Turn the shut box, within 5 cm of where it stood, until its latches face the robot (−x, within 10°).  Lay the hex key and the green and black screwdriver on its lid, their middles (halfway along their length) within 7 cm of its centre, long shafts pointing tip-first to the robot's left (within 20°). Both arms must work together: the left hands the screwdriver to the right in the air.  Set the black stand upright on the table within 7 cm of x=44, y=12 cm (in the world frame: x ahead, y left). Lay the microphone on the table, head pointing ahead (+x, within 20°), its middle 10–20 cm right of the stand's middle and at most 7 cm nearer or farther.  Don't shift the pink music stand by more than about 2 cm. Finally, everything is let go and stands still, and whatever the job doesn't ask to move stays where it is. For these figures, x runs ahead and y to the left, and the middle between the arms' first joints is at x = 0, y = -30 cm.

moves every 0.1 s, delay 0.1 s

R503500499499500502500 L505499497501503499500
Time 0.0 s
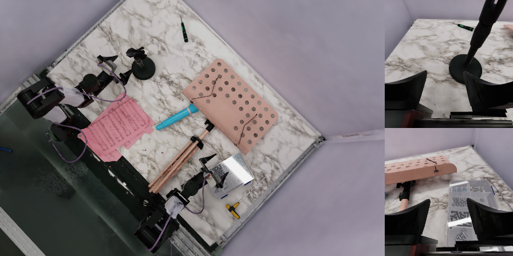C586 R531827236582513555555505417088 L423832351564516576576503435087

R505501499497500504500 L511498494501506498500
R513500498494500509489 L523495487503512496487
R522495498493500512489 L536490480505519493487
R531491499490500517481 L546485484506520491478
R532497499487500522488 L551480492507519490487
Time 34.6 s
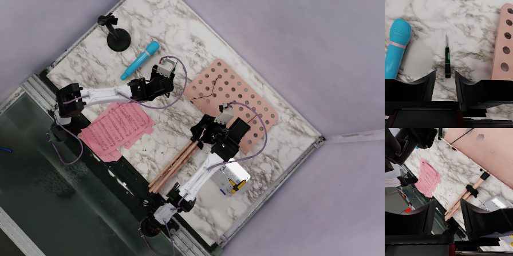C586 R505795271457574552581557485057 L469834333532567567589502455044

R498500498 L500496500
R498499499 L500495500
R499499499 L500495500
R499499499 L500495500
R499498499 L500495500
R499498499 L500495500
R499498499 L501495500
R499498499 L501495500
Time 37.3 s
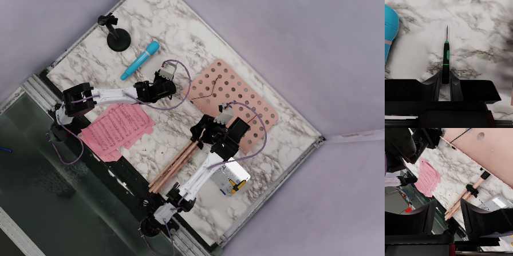C586 R504796271457575551581557484057 L470846333531567567589503455017

R500498499 L501510500498498499483
R500498500 L501510500498498499483
L500505499
L499500498
L498488497
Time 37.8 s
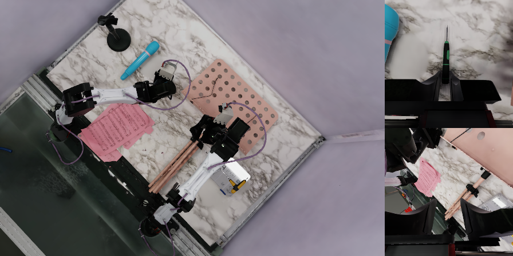C586 R504795271457575551581557484057 L470846333531567567590503456017

L496476495
L495471495
L496466495
L501467497500500496490
L505470499500500494490
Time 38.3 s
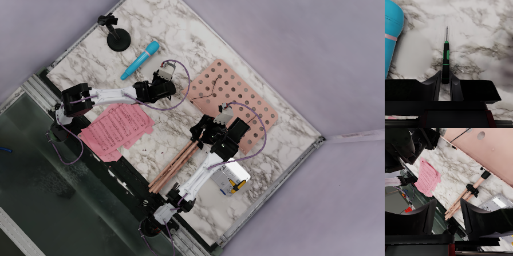C586 R504795271457575551581557484057 L467844332527570566590507456017

L507475499500500494490
L507479500500500494490
L507479500500500494490
L508479500500500494490
L508479500500500494490
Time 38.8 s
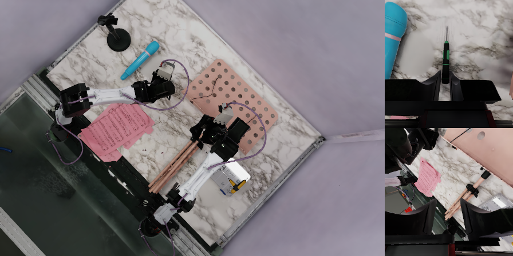C586 R504795271457575551581557484057 L466843332527570566590507456017

L508479500500500494490
L508479500500500494490
L508478500500500493490
L508479500500500494490
L507482500500500494490
L506485499500500495490
L505486499500500495490
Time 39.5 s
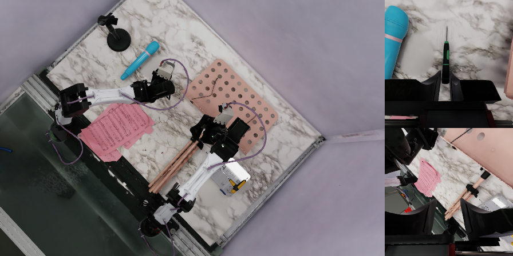C586 R504795271457575551581557484057 L467841332528569567590506456017

L505486499500500495490
L506486499500500495490
L505486499500500495490
L505486499500500495490
L505486499500500495490
L505486499500500495490
L505487499500500495490
L505488499500500496490
L504492499500500497490
L504497500
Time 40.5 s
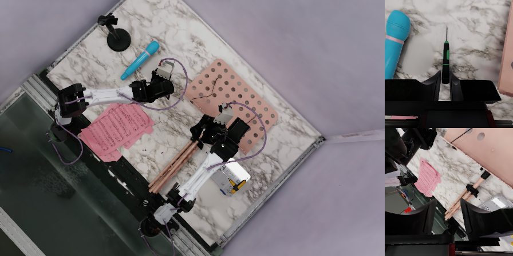C586 R504795271458575551581557484057 L468838332530568567590503456017

L503498500
L503498500
R497498505500503503500 L502492498499500497490
R494496510500505506500 L502486495498500495490
R486488521500512513500 L500471489496502491490
R480482532501517518500 L497458482494503487490
R475487541502518519500 L493449476492504485490
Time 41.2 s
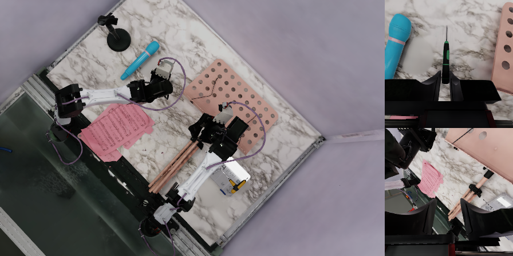C586 R502794273457574552577560478057 L468832331534567566590498456017

R474493544503516518500 L491446473491505484490
R479500535503512513500 L494450467489506482490
R487502527503508509500 L496457463487507481490
R496499517504505504500 L503468454485508478490
R500496511504503502500 L511476449484510474490
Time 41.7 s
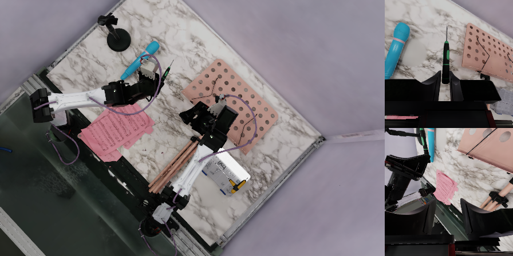C586 R493794285455568558563571467057 L466806320556560558582469453017

R501497505504501502500 L521486444483510470490
R500498503503501502500 L530489443482511466490
R500498502503500502500 L537488443482510462490
R499499501503500502500 L541485443481510459490
R500498501503500502500 L541479445482510458490
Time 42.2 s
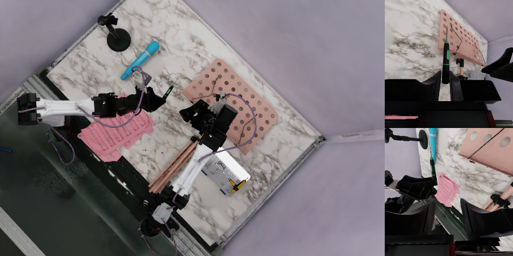C586 R493793286455567559562571467057 L471806299578547540562437454017

L540473447483509458490
R499497501 L534475459486507464490
R499498501 L527483469489506472490
R499498501 L517489483492504481490
R499498501 L511491492495503488490
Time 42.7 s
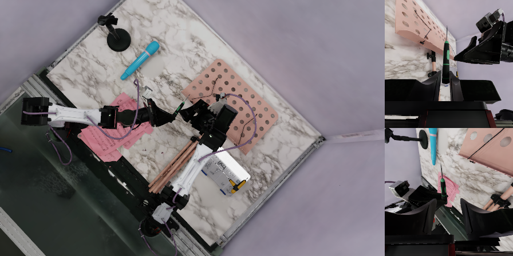C586 R493794287455567560562571467057 L481800284593521529531413462017

R499497501 L507496495497502492490
R499497500 L506502496499503496490
R499497500 L505506496499503498490
R499497500 L504509496
R499497500 L504509497
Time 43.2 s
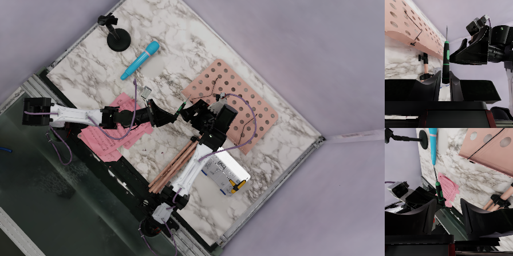C586 R493794287455567560562571467057 L482796284594516529526411464017

R499497500 L504509497
R499497500 L504509497
R500498501 L504510497
L504509497
L503509497
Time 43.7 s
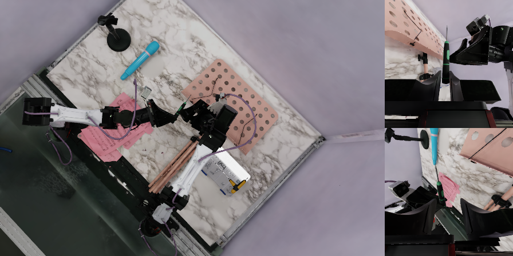C586 R493793287455566560561572468057 L482796283595516528526410464017

L503509498
L503509498
L503509498
L502509498
R501498500 L502509498
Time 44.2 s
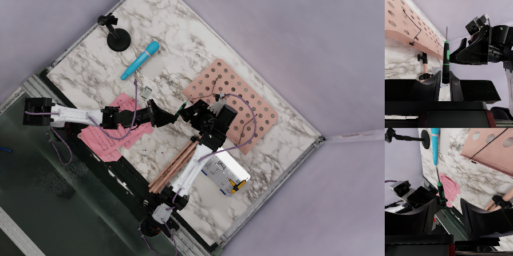C586 R493793287454565561561573469057 L482796283595515528525410464017

R501499499 L502509498
L502509498
R502501499 L502509498
R502501499 L502509499
R502501499 L502506499
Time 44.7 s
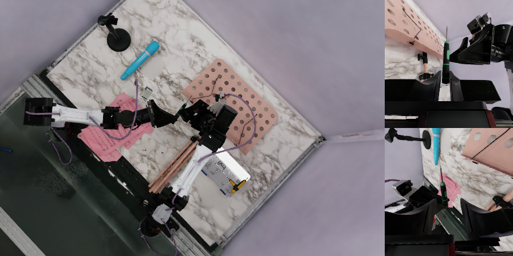C586 R492793287454564561561573469057 L483797283595516527525410464017

R502501500
hold
L500498501
L500499502
R502501500
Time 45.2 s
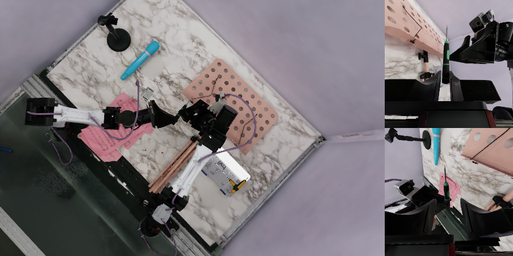C586 R493793287454564561561573469057 L483798282595516526525410464017

hold
R501503501499501499500
R500506503
R495511507
R491516511498500498500
R487518514498500498500
R486518516499500496500
R488518514499501496500
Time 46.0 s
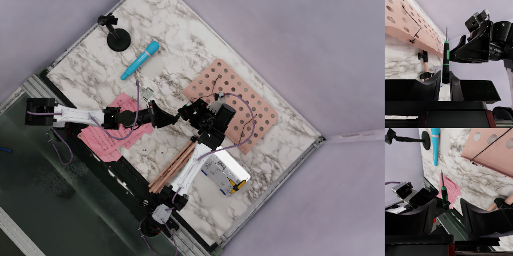C586 R490797289453564561560574469057 L483799282595516526525410464017

R493515511499502496500
R500507508500502495500
R503502506500502495500
R502501504500501496460
R501502503499501496460
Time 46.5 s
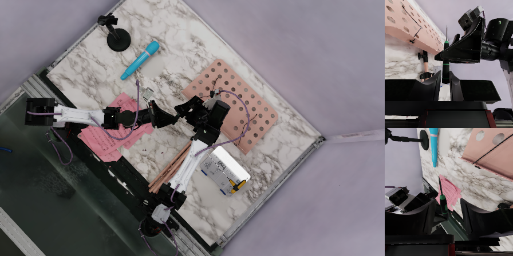C586 R488800292453565561560573468052 L483799282595516526525410464017

R501502503500501496460
R504504502499501495481 L500497501
R504504502499501495486 L501496501
R504504502499501495487 L501496501
R504504502499501495487 L501496501
R504504502499501495490 L501497501
R504504502499501495490 L501496501
R504504502499501495490 L501496501
R505504502499501496490 L501496501
R505503501500501496490 L501497501
R505503501500501496490 L501496501
R505503501500501496490 L501496501
R505503501500501496490 L500496501
R505503501500501496490 L501497502
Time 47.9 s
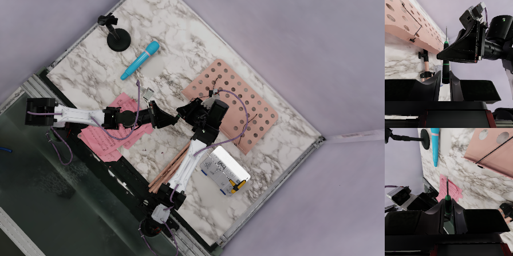C586 R487800292453564560560574468014 L483799282595517525525410463017

R505504501500501496490 L501497502
R504503502500501497490 L501497502
R503504502 L500497501
R502504502 L500497500
R503504502 L500497500
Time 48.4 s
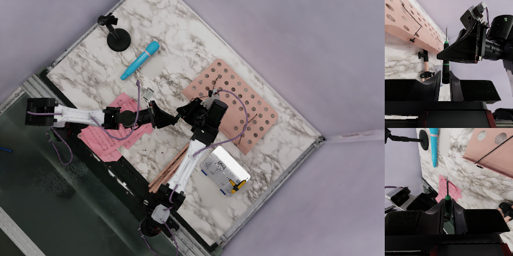C586 R487800292455566560561572467014 L483799282595516525525410463017

R503504502 L500497501
R502504502 L500497502
R502504502 L500497501
R502504502 L500497501
R502504502 L500497501
R502504502 L500497501
R502504502 L500497501
R502504502 L501497501
R502503502 L500497501
R502503501 L501497500
R502503501 L500496500
R502503501 L501496501
R502502501 L500496501
R502502501 L500496500
R502502501 L500496500500499499539
R502502501 L500496500500499499539
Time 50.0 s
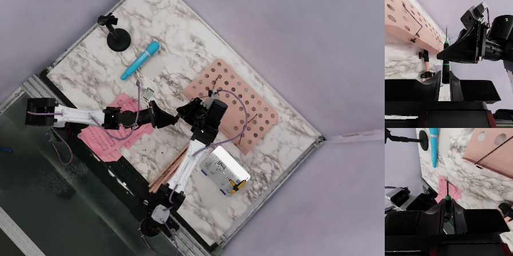C586 R487800292455566561562572467014 L483800282595517526526410464020

R501502501 L501496501500499499536
R495499497499498504490 L500496502
R491498495498498507490 L500497502
R490498495498498508490 L500497501
R489497495498498508490 L500497502
